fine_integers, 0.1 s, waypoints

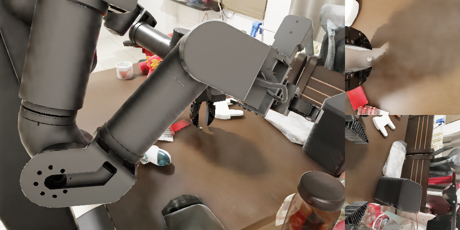R 374 -329 273, 78 23 -58, 26 -96 -3, 105. L 377 -15 30, 1 0 -100, -97 26 -1, 33. Camera -109 -639 598, 41 71 -56, 86 -50 -1
37379,-32893,27302,-26507,-3384,-13532,10520,37676,-1499,3028,-19051,24871,-17,3305

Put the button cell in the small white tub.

37379,-32893,27302,-26507,-3384,-13532,10520,37538,-1599,2442,-19085,24886,-48,3238
